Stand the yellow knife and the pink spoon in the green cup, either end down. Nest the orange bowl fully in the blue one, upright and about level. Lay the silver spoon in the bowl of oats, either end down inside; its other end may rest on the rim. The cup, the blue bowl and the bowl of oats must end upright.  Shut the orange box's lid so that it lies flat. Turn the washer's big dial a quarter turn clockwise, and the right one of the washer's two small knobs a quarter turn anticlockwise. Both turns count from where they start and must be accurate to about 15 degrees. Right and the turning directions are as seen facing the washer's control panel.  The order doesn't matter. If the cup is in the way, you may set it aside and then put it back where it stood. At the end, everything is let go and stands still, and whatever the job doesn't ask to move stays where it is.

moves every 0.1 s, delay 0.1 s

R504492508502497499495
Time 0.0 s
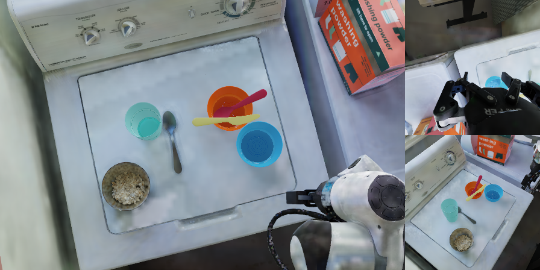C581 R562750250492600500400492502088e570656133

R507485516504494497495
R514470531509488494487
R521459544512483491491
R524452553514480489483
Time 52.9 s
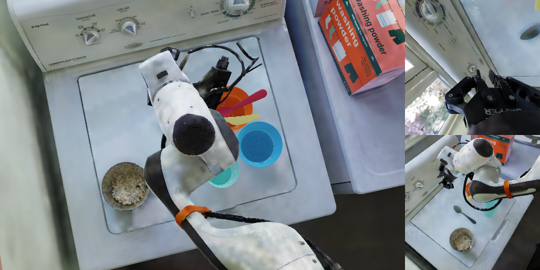C581 R476736322474580555464545418030e549671186

R528490470490493501500
R528493470489493501500
R532492468487492501500
R527490476490494501500
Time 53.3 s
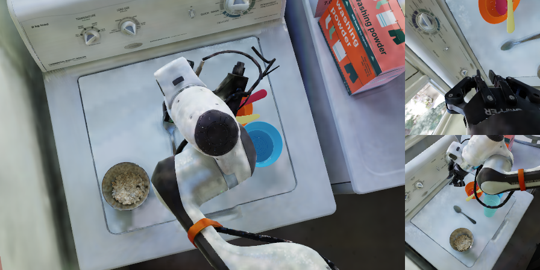C581 R484735312474587542471535411030e553666179

R528490476491494502500
R527494473490494502500
R530498469489493502500
R524496478492494503500
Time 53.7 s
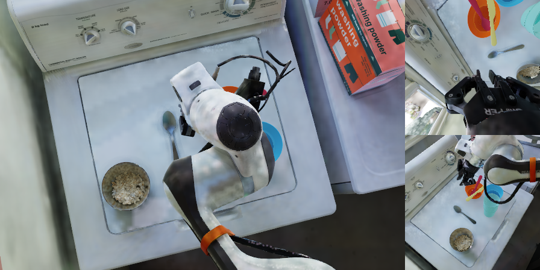C581 R492735302474592530477524406030e556663173

R524498478492494503500
R524502476491494504500
R527505473490494503500
R522502481493495504500
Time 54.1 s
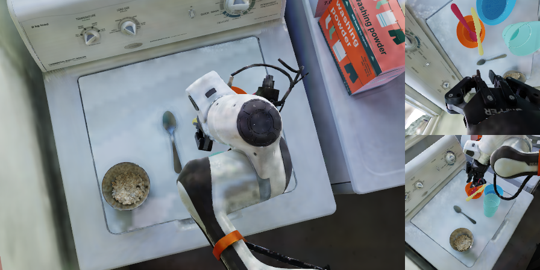C581 R500737292475595517483513402030e558661169

R523502481493495504500
R523502480492495504500
R523503479492495504500
R520501484494495505500
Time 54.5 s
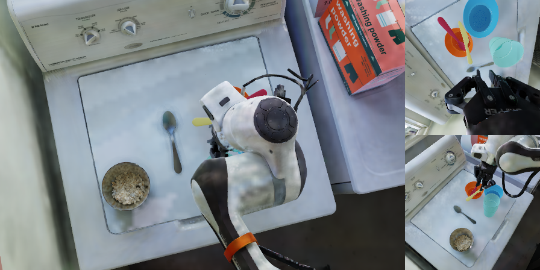C581 R508741283477597505487502401030e559660166

R515502488495496505500
R511502492497497505500
R507502496498497506500
R505501499499498506500
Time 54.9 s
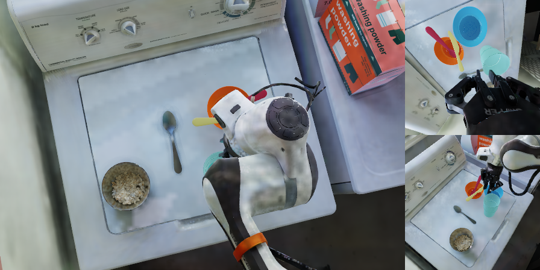C581 R513745277478597498491495401030e559659165

R503499502500498506500
R503497504500499506500
R501494506501499506500
R498495508502499507500
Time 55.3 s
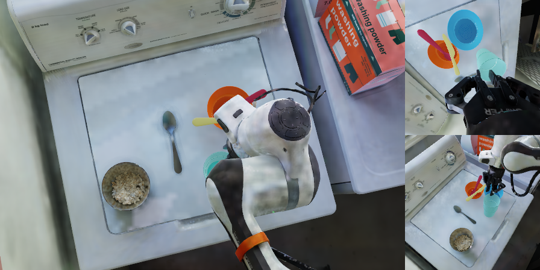C581 R514747274478597494492492401030e560659164

R496496510503500507500
R495498511503500507500
R495496513503500506500
R495494514504500507500
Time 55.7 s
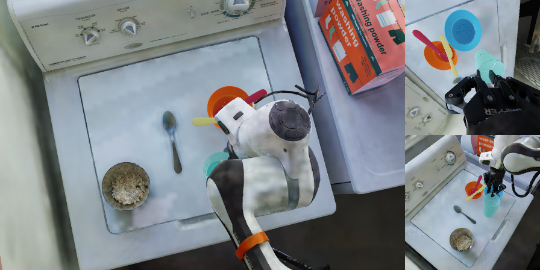C581 R514749272478597493493491401030e560659164

R495492516504500507500
R495492516504500507500
R495491516504501507500
R495491516504501507500
R496492516504501505500
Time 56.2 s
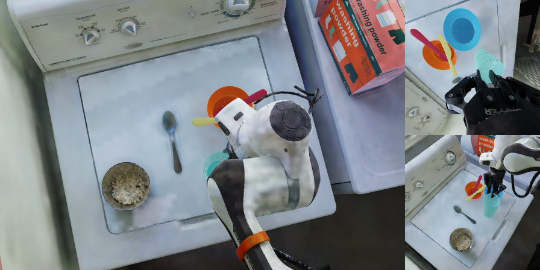C581 R514749273476597493493491401030e560659164

R498494513504500503500
R498496509502500502500
R498498505
R498499503
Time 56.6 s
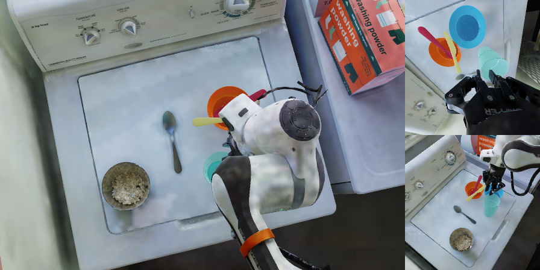C581 R513747276473596496493494400030e560659164

R499501502
R499502501
R499502501
R499502501
R499502501
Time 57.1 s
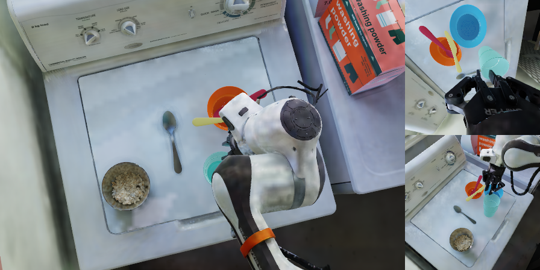C581 R513747276473596496493494400030e560659165

hold
hold
hold
hold
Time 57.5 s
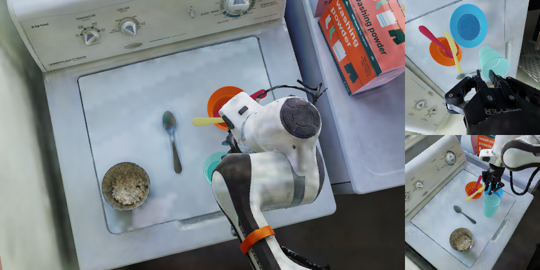C581 R513747277472596496493494400030e560659165

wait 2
R499504498
R498508498
R496513498
R496516498
R496517499
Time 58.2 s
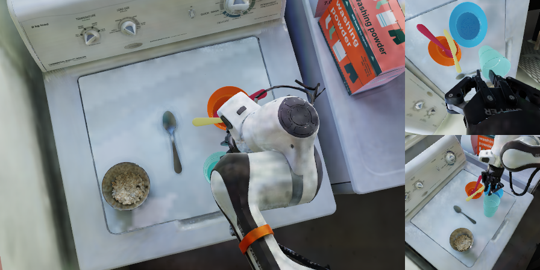C581 R512749276472596495493493400030e560660166

R498516499
R499515499
R499514498
R499513498
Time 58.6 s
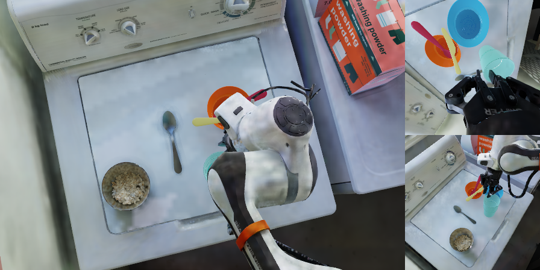C581 R511753277472596495493492401030e560660168

R499510497
R500509497
R500508498
R501506498
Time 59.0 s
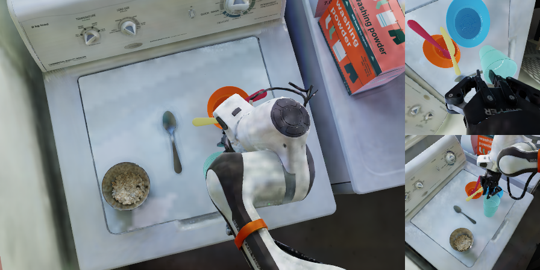C581 R511754277472596495493492400030e560660168

R501506498
R501505498
R501505498
R501505498
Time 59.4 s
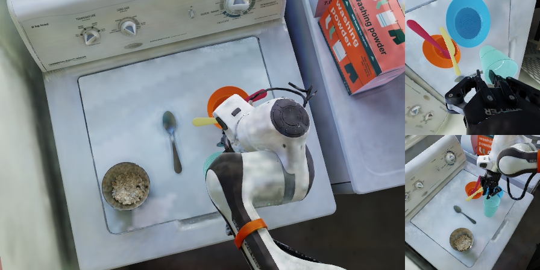C581 R511755277472596495493493400030e560661169

R501504497
R501502497502501499470
R501500498501500499470
R502498497501500499472
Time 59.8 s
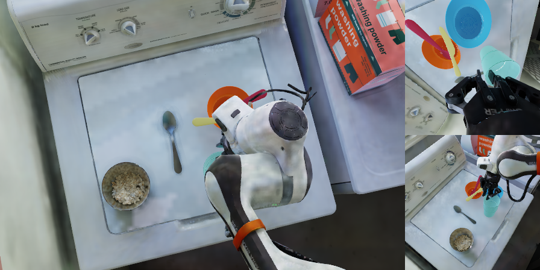C581 R510757277472596496493494400019e560660168

R502497498501500499481
R502497498501500499490
R502498499
hold
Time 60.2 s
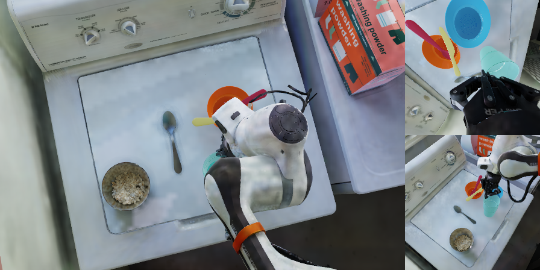C581 R510756276473596497493495400004e560660167

hold
hold
hold
hold
hold
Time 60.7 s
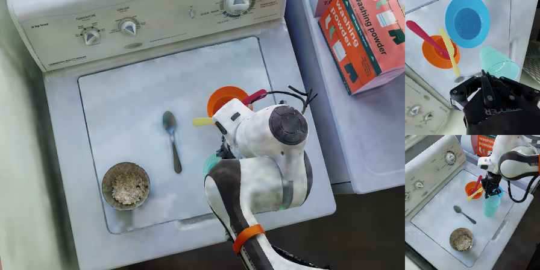C581 R511756276473596497493495400004e559660167

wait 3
R500489501
R500477501
R487463509
R474451516
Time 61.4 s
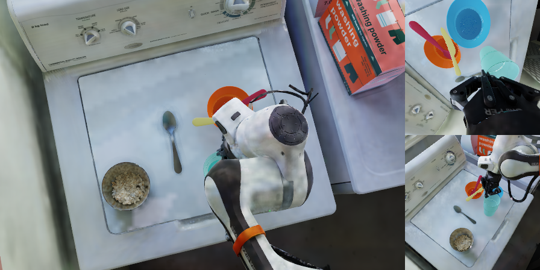C581 R510753277473596499492497400004e559660167

R463457520
R457468523497499501496
R455482527496499501496
R466494523495499501496
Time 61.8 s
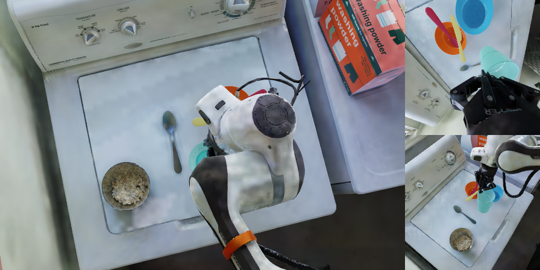C581 R500740282473596501492499400004e558661170

R467501526495499501496
R466503527495499500496
R461502529496499500496
R467501523496499500496
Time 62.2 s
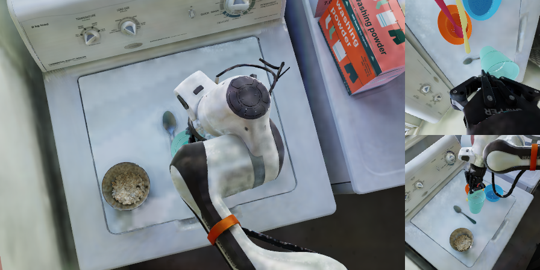C581 R490740289473596501492498400004e555665178

R466505523496499501496
R466510524496499501496
R463513527496499500496
R470512522496499500496
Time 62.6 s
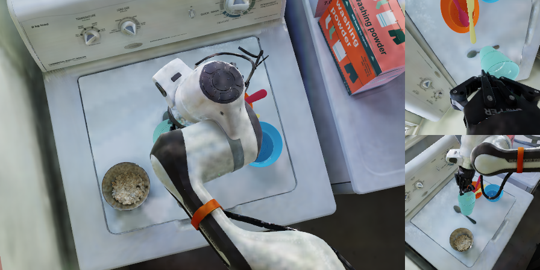C581 R480742295473596501492499400004e552671187

R468516523496499500496
R469517523496500500496
R470518523496500500496
R474516520496500500496
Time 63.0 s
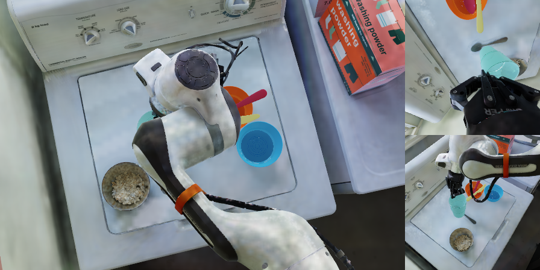C581 R471746300472596500492498400004e547679195

R480518517496499500496
R487518513496499500496
R491517511496500499496
R494516508497500499496
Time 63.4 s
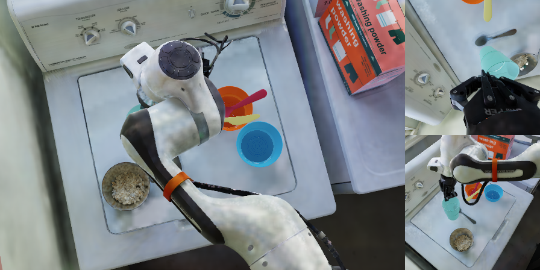C581 R465750304472596499493497400004e543686200

R495514506497500499496
R497511504497499499496
R499511503
R501512502
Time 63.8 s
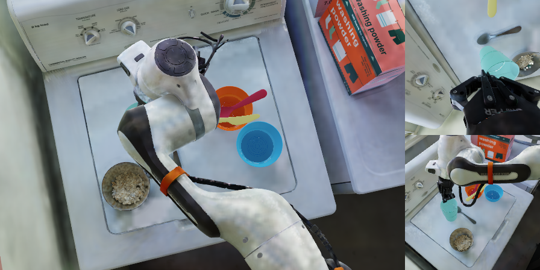C581 R463753306471596499493497400004e542689202

R502511501
R502510501
R502509501
R502507501
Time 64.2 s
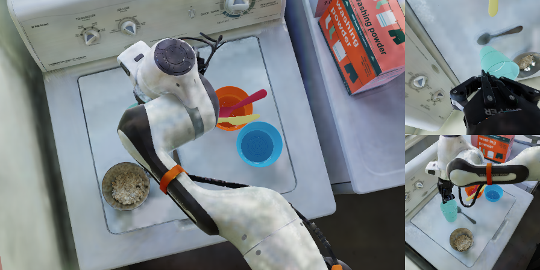C581 R463755306472596498493496400004e542690203

R502507501
R502506501
R502506501
R502506501499500499524
R502506501499500499524
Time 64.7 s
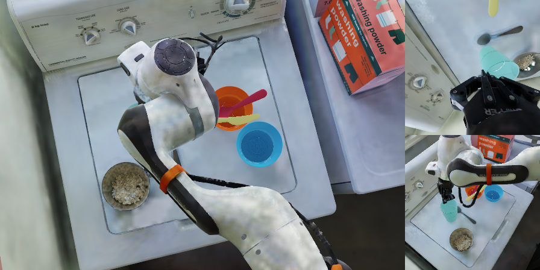C581 R463755306472596498493496400005e542690203

R502506501499500499523
R501504501499500499514
R501502501499499499505
hold
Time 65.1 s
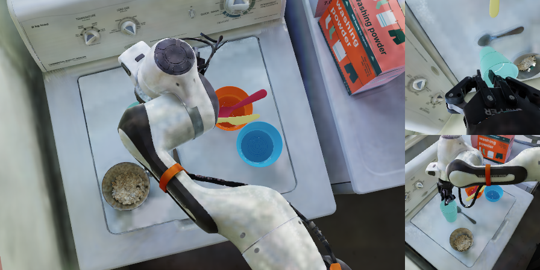C581 R464757306472596498492495400028e541691203

hold
hold
hold
hold
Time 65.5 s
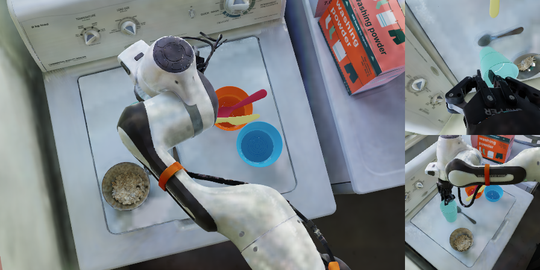C581 R464756306473596497493495400028e541692204

hold
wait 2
R503489499
R505477500
R521462496
